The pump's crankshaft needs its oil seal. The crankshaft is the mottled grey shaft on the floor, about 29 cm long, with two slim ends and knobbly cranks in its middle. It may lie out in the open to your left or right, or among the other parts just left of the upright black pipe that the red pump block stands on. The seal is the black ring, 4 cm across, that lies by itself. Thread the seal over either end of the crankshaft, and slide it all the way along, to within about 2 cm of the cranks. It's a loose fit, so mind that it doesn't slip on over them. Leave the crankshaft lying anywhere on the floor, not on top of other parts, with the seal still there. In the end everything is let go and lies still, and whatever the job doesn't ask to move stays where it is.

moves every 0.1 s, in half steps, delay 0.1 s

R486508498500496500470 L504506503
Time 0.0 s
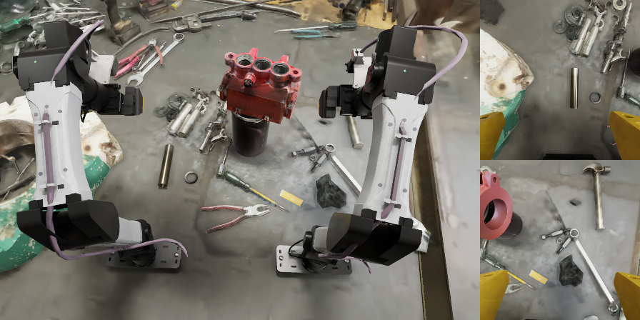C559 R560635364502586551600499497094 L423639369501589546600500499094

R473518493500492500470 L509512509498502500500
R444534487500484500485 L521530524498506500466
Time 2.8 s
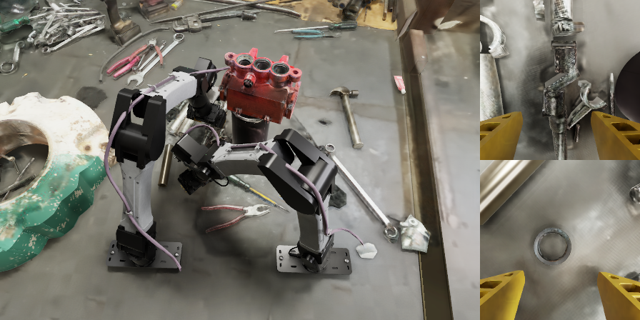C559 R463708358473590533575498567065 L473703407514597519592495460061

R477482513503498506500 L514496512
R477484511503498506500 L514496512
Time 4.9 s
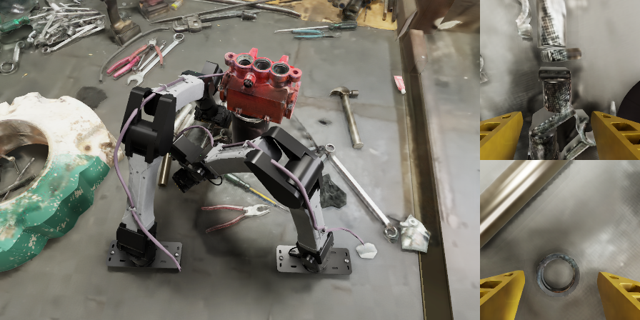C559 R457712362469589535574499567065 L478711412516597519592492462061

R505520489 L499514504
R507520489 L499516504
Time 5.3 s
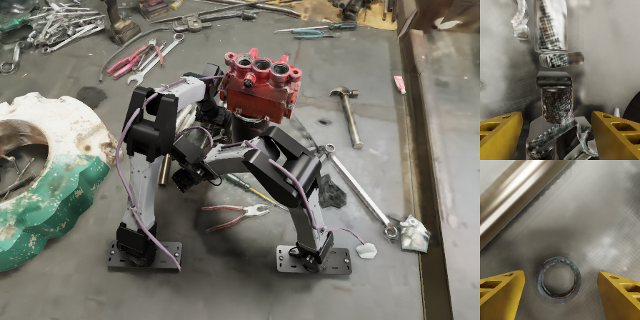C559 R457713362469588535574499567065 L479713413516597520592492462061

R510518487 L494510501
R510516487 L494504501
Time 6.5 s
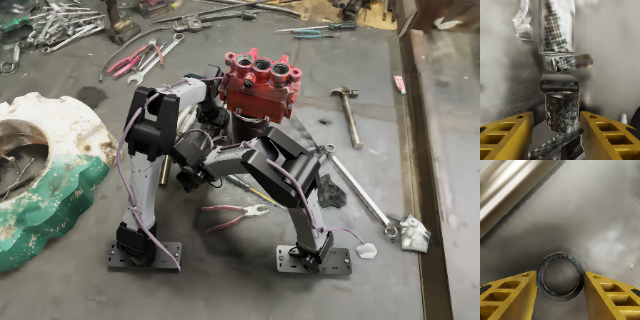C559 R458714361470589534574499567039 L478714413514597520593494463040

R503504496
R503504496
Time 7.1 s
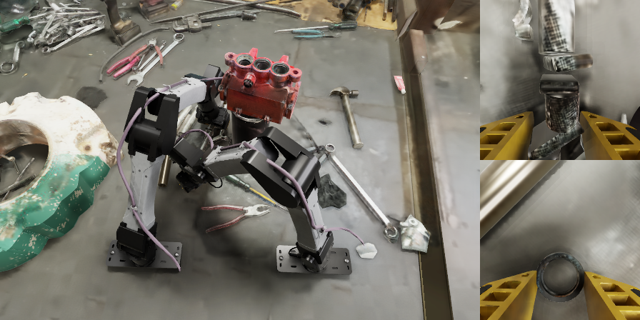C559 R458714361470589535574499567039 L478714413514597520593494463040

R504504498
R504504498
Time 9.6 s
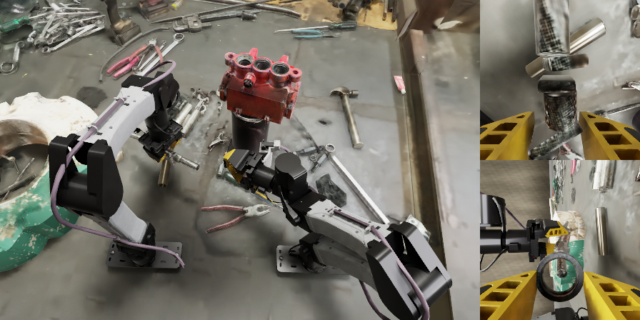C559 R487671351417516554514599491039 L444682362494600497548505587039

R470484518495512507490 L506456467516424502490
R476472521503512506490 L514460484518444502490
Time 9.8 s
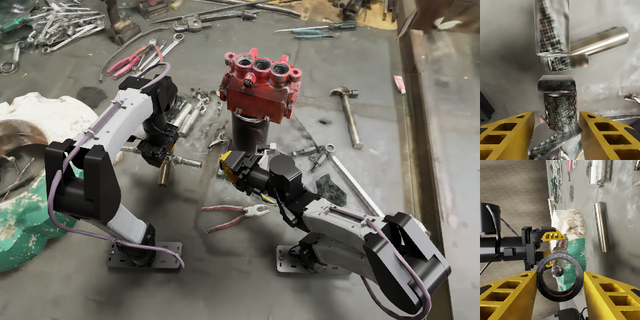C559 R484673350418519553514598486039 L445681359493600495529507595039

R483460524507512507490 L517462492518460500490
R491456523509510507490 L506462497518474500490
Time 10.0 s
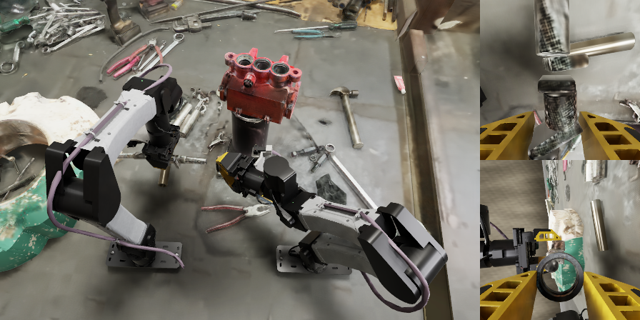C559 R483674350418520554514598485039 L447681358493600494518507598039

R495458521509508507490 L500462500518486500490
R496458519509508507490 L494462501518492500490
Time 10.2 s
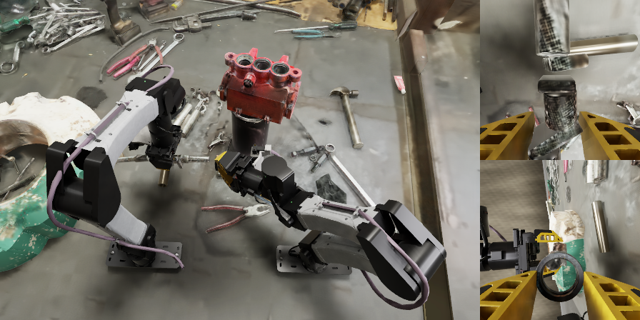C559 R482674351419520555514598485039 L448681357493600494513507599039

R496458517509506507490 L494462503518498500490
R496458517509506507490 L494462503516500500490
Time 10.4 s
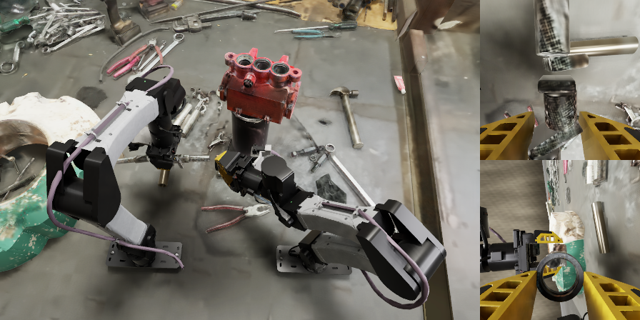C559 R482674351419520555514598485039 L448681357493600494512507599039

R496458517511506507490 L494462503516500500490
R498468514509504505490 L494464503516502500490
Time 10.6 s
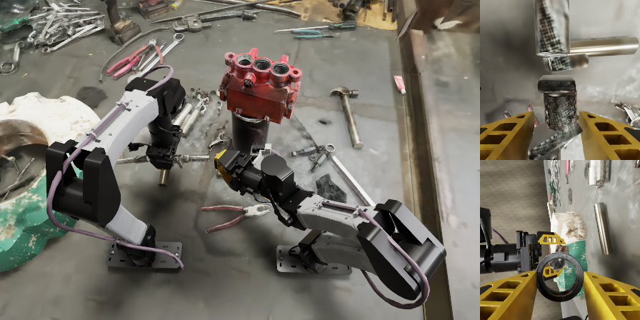C559 R482671352420517557512598487039 L447680357493600494511507599039

R501480508504502501490 L495468507516502500490
R501488504 L495476509512502500490
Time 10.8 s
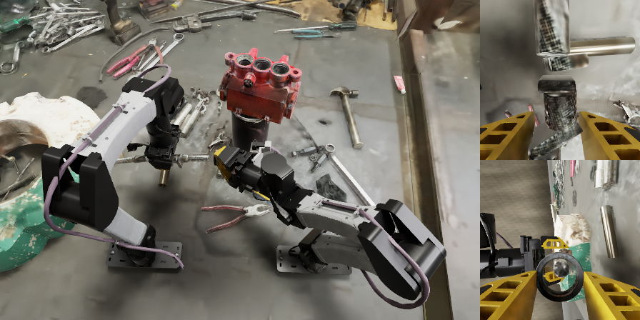C559 R482669353420516558511599488039 L447678356494600498512503599039

R502494502 L497488508506502501490
R502496502 L499496506
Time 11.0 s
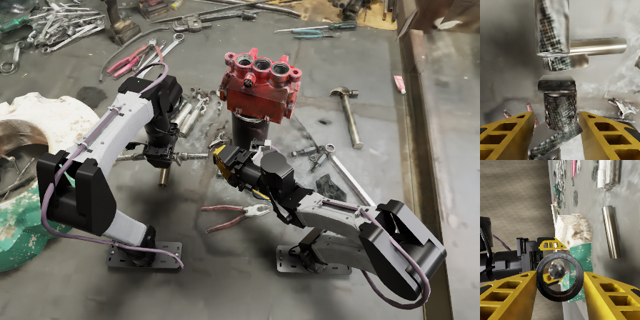C559 R481669353420516558511599488039 L447676357494600500512500599039

hold
hold
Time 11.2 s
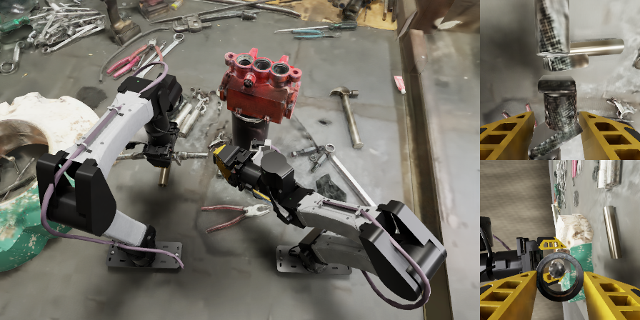C559 R482669353420516558511599488039 L447676357493600501512500599039

hold
R496500501
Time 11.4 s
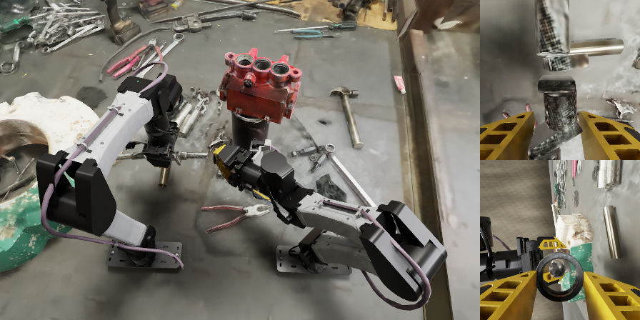C559 R482669353420516558511599488039 L447676357493600501512500599039

R490500501
R488502503
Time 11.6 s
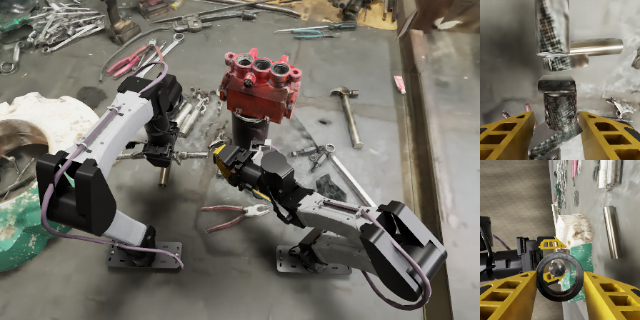C559 R481668353420515558511599489039 L447676357493600501512500599039

R484506504
R482508502
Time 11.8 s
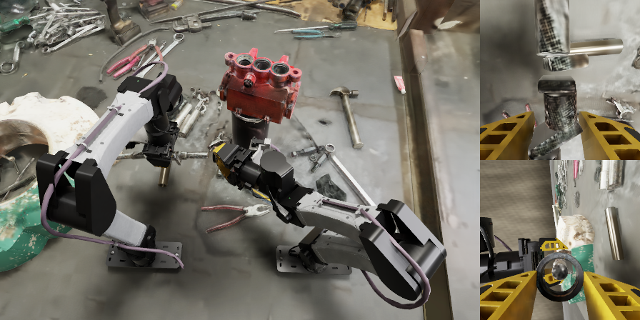C559 R481668354420515558511599489039 L447676357493600501512500599039

R482506500
R482506500
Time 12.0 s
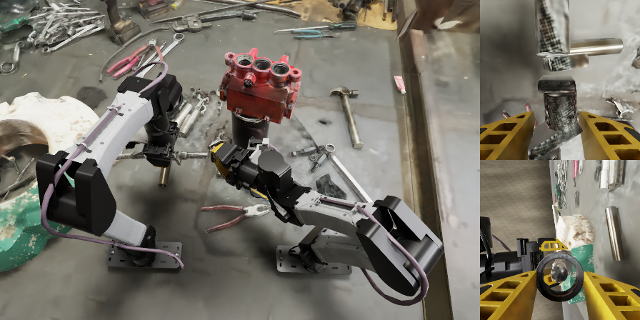C559 R480668354420515558511599489039 L447676357493600501512500599039

R482506500
R482508502
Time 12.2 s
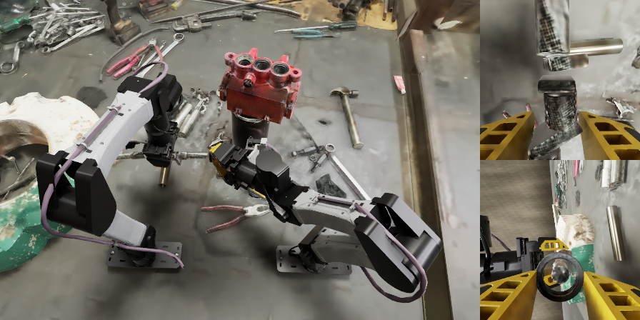C559 R478668354420515558511599489039 L447676357493600501512500599039

R484508502
R482510500
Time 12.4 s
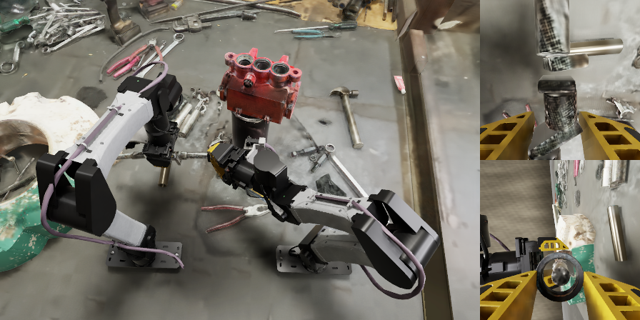C559 R477668354420515558511599489039 L447676357493600501512500599039

R480510501
R480510501
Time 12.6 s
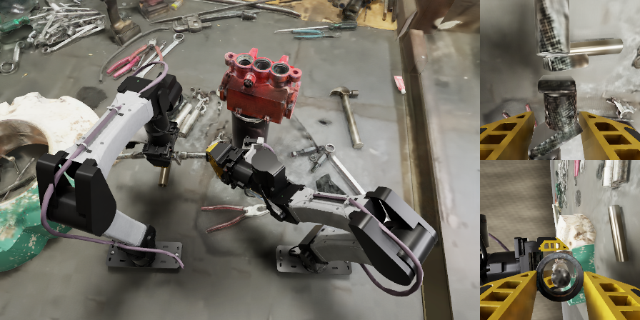C559 R476668354420515558511599490039 L447676357493600501512500599039

R482508500
R480508501
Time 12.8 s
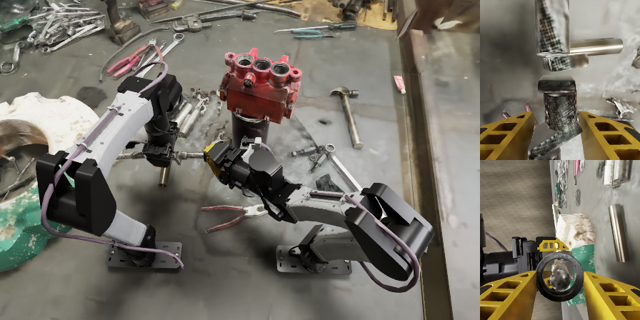C559 R475668354420515558511599490039 L447676357493600501512500599039

R482506500
R482508500
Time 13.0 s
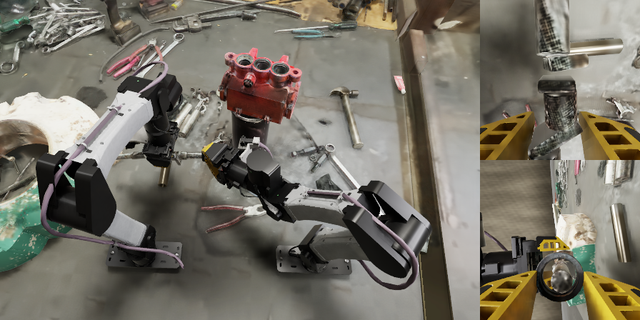C559 R473668354420515558511599490039 L447676357493600501512500599039

R480508501
R482510500
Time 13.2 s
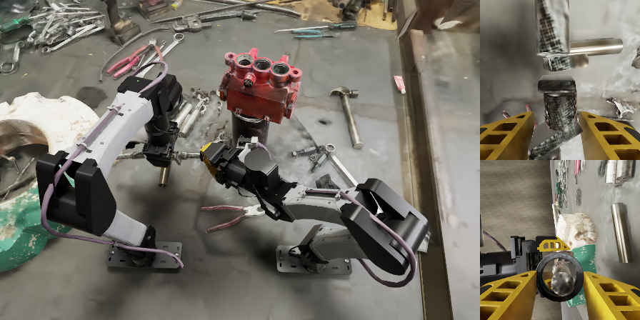C559 R472668355420515558511599490039 L447676357493600501512500599039

R482510500
R480510499
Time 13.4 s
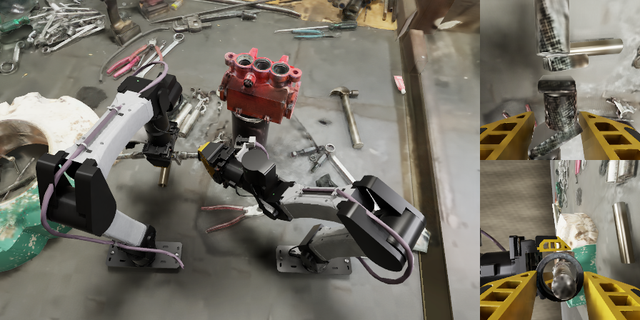C559 R471668355420515558512599490039 L447676357493600501512500599039

R480508499
R480510501
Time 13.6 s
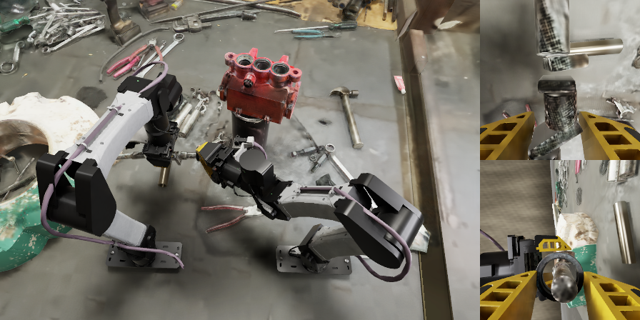C559 R470668355420515558512599490039 L447676357493600501512500599039

R480508501
R482508500
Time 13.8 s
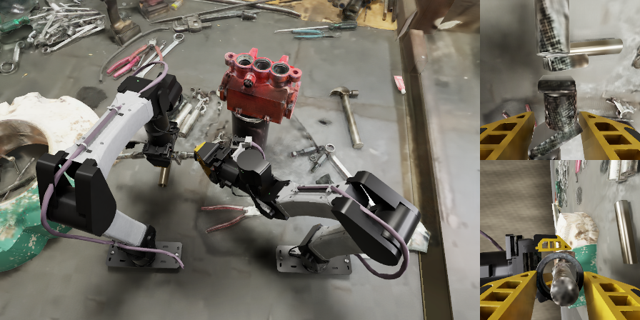C559 R468668355420515558512599490039 L447676357493600501512500599039

R482508500
R480510501
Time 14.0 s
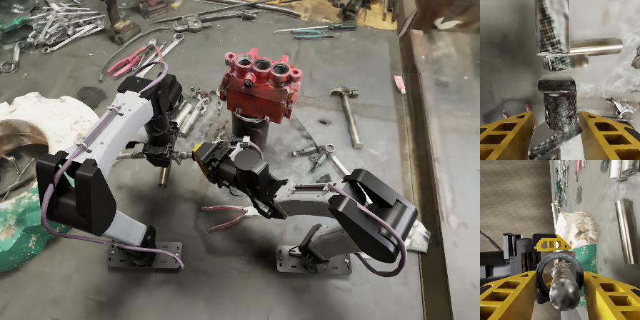C559 R467668355420515558512599490039 L447676357493600501512500599039

R480510501
R480508501
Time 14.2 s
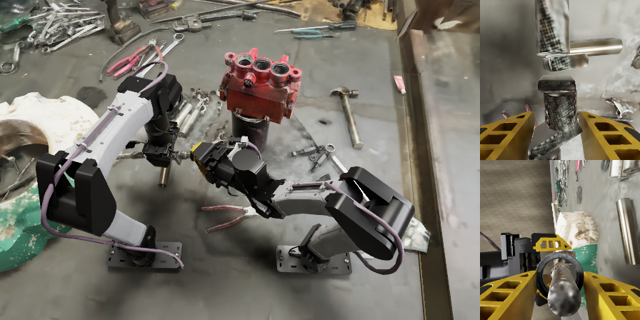C559 R466668355420515558512599490039 L447676357493600501512500599039

R480508501
R482508500
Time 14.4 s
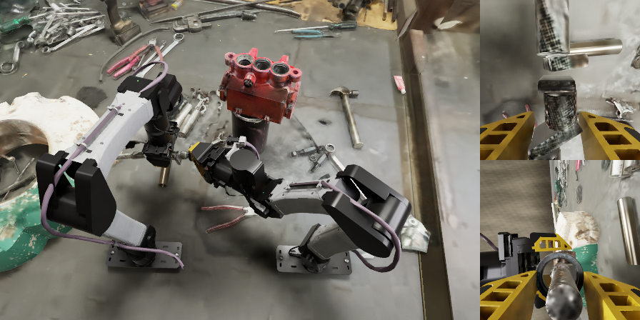C559 R465669355420516558512599490039 L447676357493600501512500599039

R480508501
R480510501
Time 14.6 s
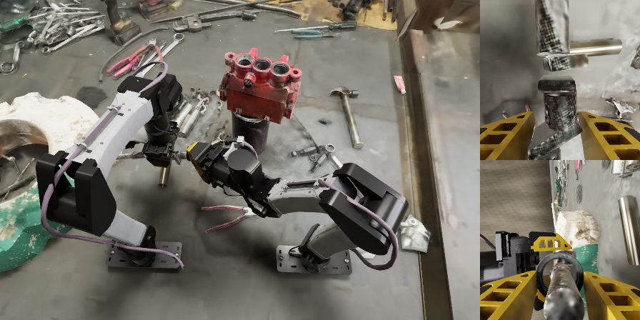C559 R464669355420516558512599490039 L447676358493600501512500599039

R480510501
R480508503
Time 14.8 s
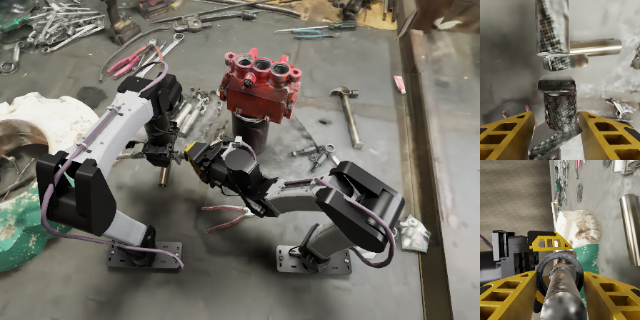C559 R462669355420516558512599490039 L447676358493600501512500599039

R480508503
R482508502
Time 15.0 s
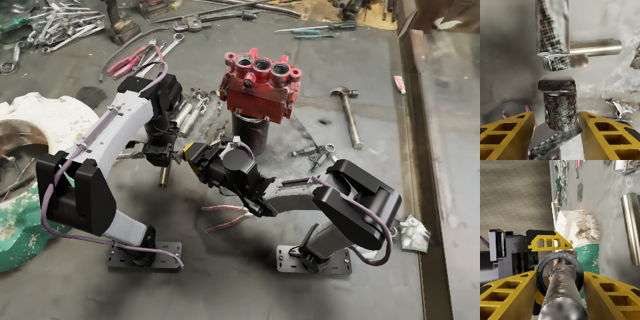C559 R461669355420516557513599490039 L447676358493600501512499599039

R480508503
R480510503
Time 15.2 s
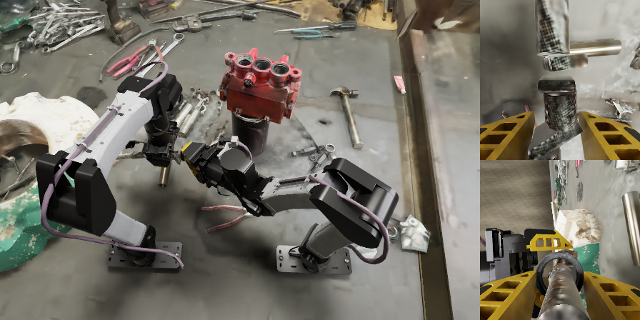C559 R460669356420516557513599490039 L447676358493600501512499599039

R480508503
R488508502
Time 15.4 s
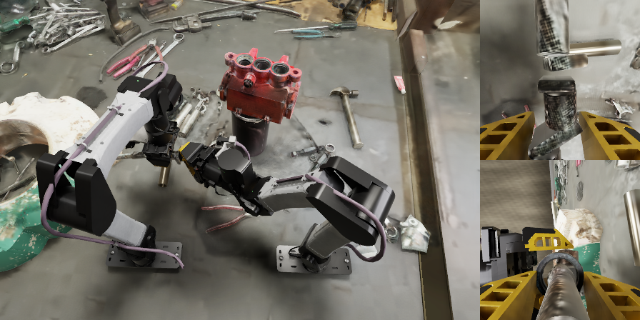C559 R458669356420516557513599490039 L447676358493600501512499599039

R492506501
R494506501
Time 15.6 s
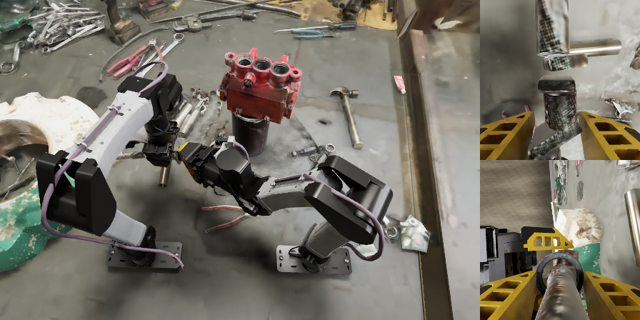C559 R458669356420516558513599490039 L447676358493600501512499599039

R494506501
R494506501
R494506501
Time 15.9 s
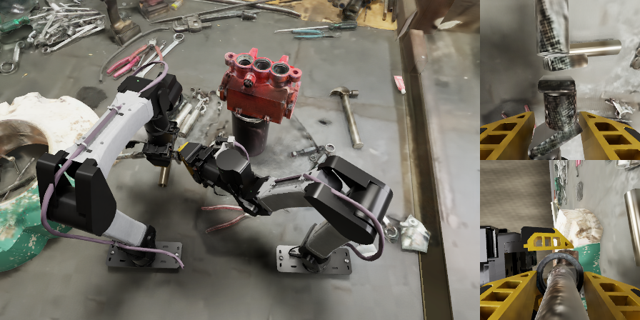C559 R458669356420516558512599490039 L447676358493600501512499599038

R494506501
R496506501
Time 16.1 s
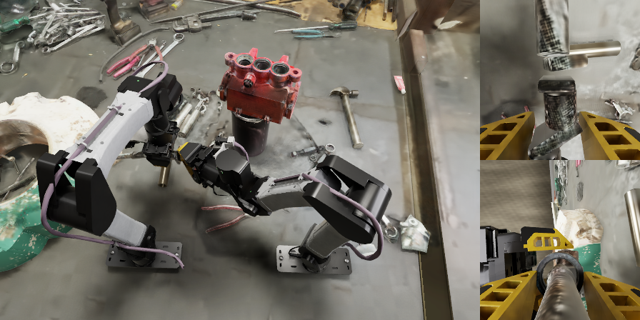C559 R458670356420516558512599490039 L446676358492600502512499599038

R498504500 L504500498
R498504500 L504500498
